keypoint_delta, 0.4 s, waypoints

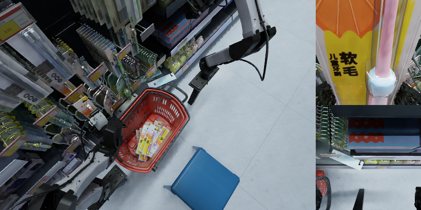R 165 510 659, -36 88 32, 66 0 76, 94. L -290 703 211, -66 31 69, 73 6 68, 57. Camera 1239, 0 93 36, 100 0 0

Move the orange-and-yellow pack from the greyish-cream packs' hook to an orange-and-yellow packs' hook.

R500500500 L495498507457488465518487519
